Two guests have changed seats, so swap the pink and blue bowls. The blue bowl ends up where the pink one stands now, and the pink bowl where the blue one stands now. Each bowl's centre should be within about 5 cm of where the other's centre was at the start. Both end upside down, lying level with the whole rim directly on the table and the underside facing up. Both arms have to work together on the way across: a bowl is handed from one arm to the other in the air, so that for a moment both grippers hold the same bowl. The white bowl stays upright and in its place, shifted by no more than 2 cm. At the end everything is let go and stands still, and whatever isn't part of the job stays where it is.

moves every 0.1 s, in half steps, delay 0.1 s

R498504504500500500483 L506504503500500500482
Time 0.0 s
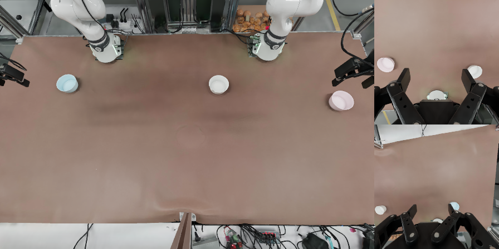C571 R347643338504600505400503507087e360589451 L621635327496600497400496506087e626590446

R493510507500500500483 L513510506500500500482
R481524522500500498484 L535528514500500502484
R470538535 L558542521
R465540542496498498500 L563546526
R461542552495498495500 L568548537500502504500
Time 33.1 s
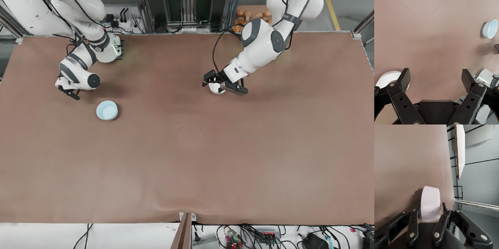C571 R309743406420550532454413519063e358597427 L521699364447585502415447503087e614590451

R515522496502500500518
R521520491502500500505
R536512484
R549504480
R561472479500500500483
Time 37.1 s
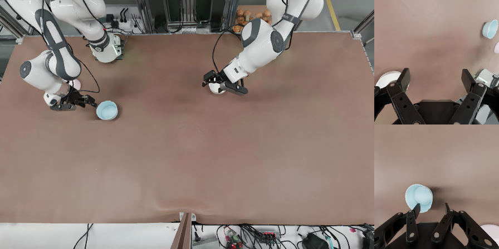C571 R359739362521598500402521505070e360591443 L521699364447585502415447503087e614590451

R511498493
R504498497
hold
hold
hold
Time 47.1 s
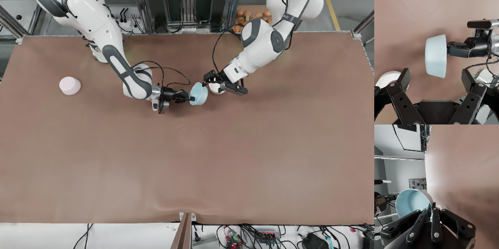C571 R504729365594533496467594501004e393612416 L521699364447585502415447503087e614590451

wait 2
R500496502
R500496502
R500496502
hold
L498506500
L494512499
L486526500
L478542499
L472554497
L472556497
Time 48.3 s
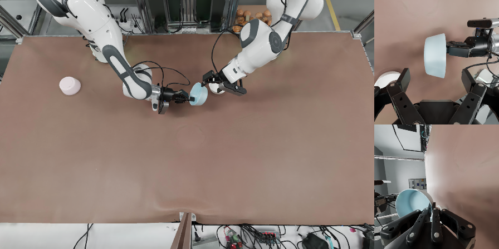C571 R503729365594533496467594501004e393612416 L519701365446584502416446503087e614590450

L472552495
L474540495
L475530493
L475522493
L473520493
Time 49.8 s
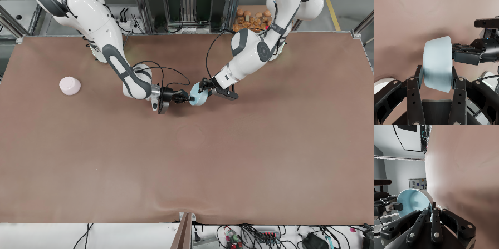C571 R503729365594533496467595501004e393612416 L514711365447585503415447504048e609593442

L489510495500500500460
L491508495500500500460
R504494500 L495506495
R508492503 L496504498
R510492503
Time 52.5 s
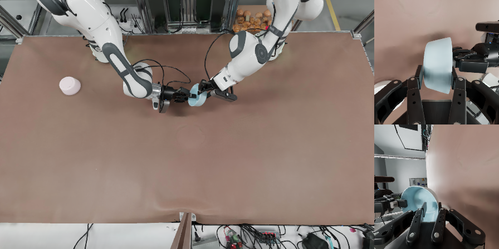C571 R504727366595532497468595500036e393611417 L513713364447585502415447503047e608593440

R491514493 L500498504
R491514493 L503498504
R493514495 L506498503
R494514497 L506498503
R488510499 L514500502
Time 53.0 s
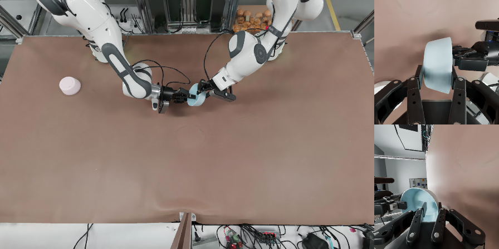C571 R504727365595532496468595500036e393611417 L512713364447585502415447504047e608594440

R482506502 L522500501
R455494503502500502540 L552504500
R433480508502498502540 L583508500
R422472511502498500540 L595508502
R417446516500498502536 L608502507501500492490
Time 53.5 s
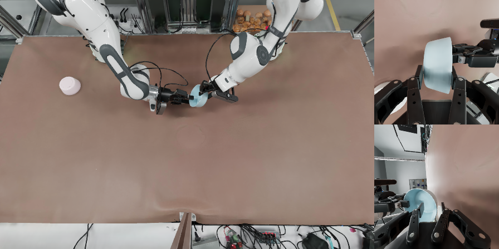C571 R500728363595532495468595502058e392611417 L516715363447585502415447504047e609593440

R421426520500498502523 L613492514499500488490
R424414527500496502510 L615486518500500484490
R434402528 L623486519498500480490
R442396529 L627488520499498474490
R448398528 L626488522499496472490
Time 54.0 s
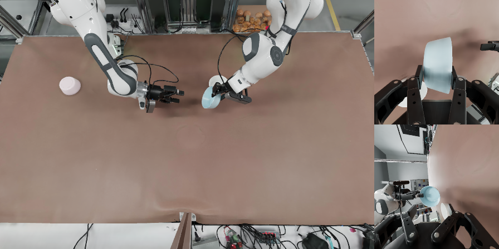C571 R489715362595531495469595502087e384602425 L535716362455589502411455506047e613591445

R456400529 L624488521501496472490
R460404527 L624488521501496472490
R465410526 L625490519499496472490
R469434522 L625490519500496470490
R471456521 L626490522500496470490
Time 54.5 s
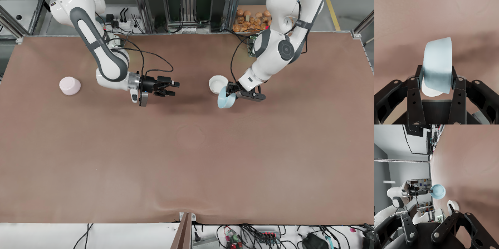C571 R486699363595531496469595502087e379595436 L552716363469595502405468506047e617590451

R473474519 L624490521500494470490
R476488515499498506500 L625490519497494471490
R478496513 L625490519498494469490
R480498514 L624490521498494469490
R480498512 L624490521498494469490
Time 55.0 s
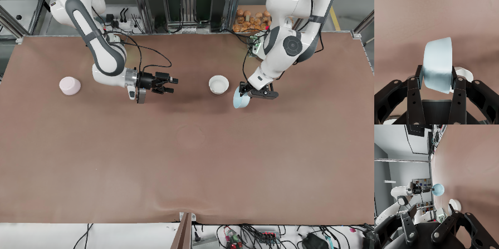C571 R485694364595531496469595502087e377593440 L570717364485599501401485507047e619589457

R480498512 L625490519498494469490
R480496512 L625490519498494469490
R483496510 L625490519498494469490
R487494508 L625490519498494469490
R493496507 L622490521496496469490
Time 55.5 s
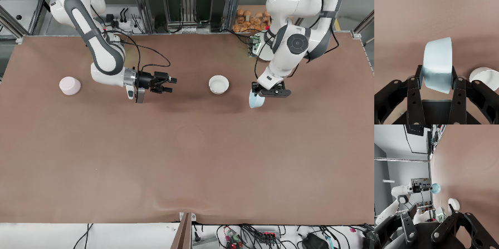C571 R483694365595532497468595502087e376593441 L589717364502600501400501507047e621589461

R500498504 L624490521496496469490
L624490521496494469490
R504504499 L622488521496494469490
R504504499 L622488521496494467490
R504504499 L622488521496494467490
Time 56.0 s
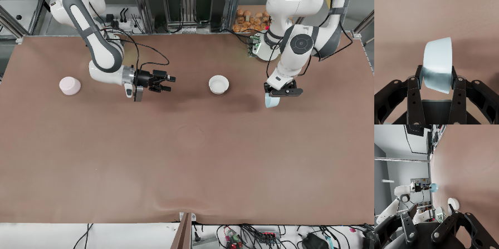C571 R482694366594533496467594501087e376592444 L610717365519598500402519507047e621589464

R504504499 L620490521496494467490
R504504497 L618490523496494467490
R502504496 L618490523496496467490
R502504496 L616490522494496467490
R502504496 L618490523494496467490
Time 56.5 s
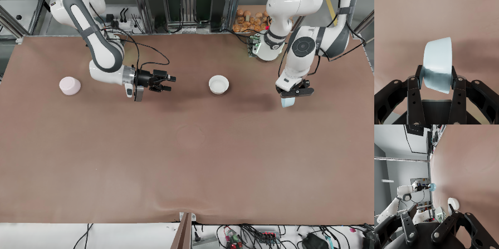C571 R482694366594533497467594501087e376592444 L629718366536593500407536507047e621589464

R502504496 L618492523494496467490
R502504496 L614492520494496469490
R502504496 L612494520494496469490
R502504496 L611496518494496469490
R502502496 L607500515496496469490
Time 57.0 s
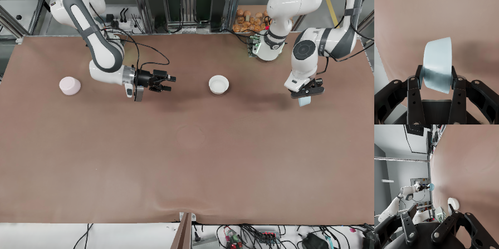C571 R482694366594533497467594501087e376592443 L647718367551586499414551506047e620589463

R502502496 L607506515495496471490
R502500496 L605510513495498471490
R504498497 L603514513497498471490
R504498497 L603516513497498471490
R502498498 L603518513497496471490
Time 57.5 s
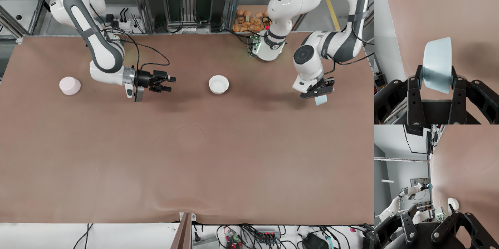C571 R482694366594533497467594502087e376592443 L666719368565576497424565505047e622589459

L603518513497496471490
L604518509497496471490
L606518505495496471490
L607518501495496471490
L607522501497496473490
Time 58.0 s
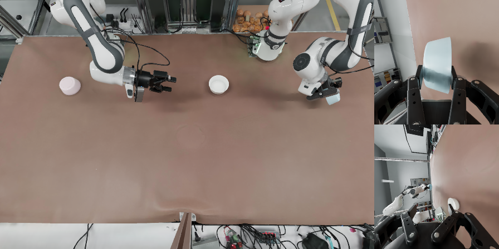C571 R482694366594533497467594502087e376592443 L685723371578562497438578504046e627590448

L605528501497496475490
L603530499497498477490
L599540500496498483490
L593544499496498487490
L583544500497498492490
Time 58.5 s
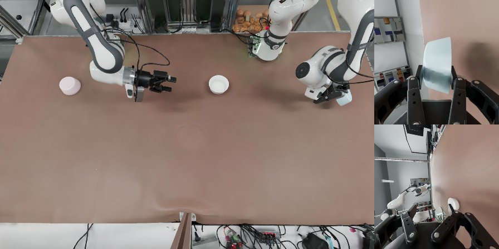C571 R482694366594533497467594502087e376592443 L700729371585553497447585504046e635593438

L568536500497498494490
L553532498497498496490
L541526497495498495490
L532522498495500495490
L528518499495500495490
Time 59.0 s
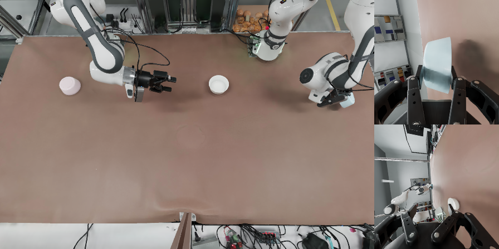C571 R482694366594533497467594502087e376592443 L709737371585552498448585504046e642598429

L526514501495500495490
L526512501497500496490
L526510501497500496490
L524508501495500495490
L522506503495500495490
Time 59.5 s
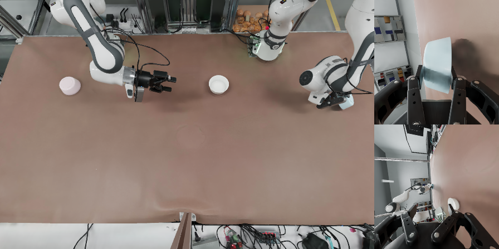C571 R482694366594533497467594502087e376592443 L711741371585552498448585504046e644600426

L520506502495500495490
L518502504497500496490
L516500504
L516500504
L514498504
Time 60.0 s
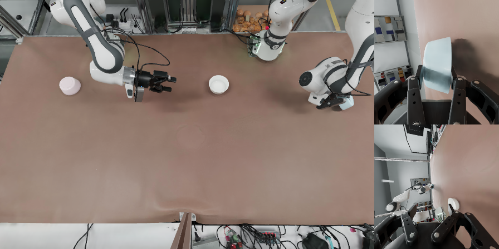C571 R482694366594533497467594502087e376592443 L712742371586551497449586504046e645601424

L514498504
L512498503
L510498503
L506498503
hold
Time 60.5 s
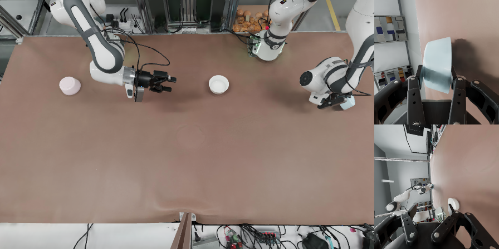C571 R482694366594533497467594502087e376592443 L713742371586550497450586503046e646601424

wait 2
L498500498
L498502500
L498506500
L498510500
L498512500
L496514500
L494518499500498502540
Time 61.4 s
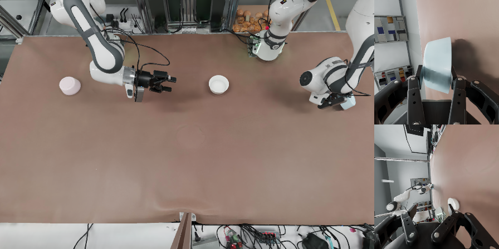C571 R482694366594533497467594501087e376592443 L714742371587550497450587503046e646602424

L494522499500498502540
L490528499500500502540
L488532499500500502533
L480526496500500500521
L472520495500500500509
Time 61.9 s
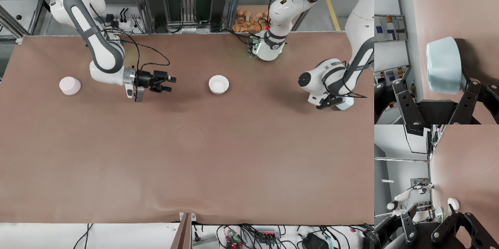C571 R482694366594533497467594501087e376592443 L714745372586550497450586502083e647603422

L459508493
L446500493
L436470498
L425444507
L422404515
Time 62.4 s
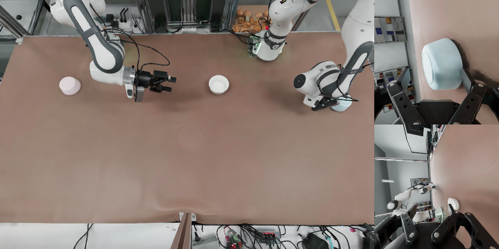C571 R482694366594533497467594501087e376592443 L707747370586551496449586502087e646603421

L421368518
L423346523
L442374525
L440378529
L446406532
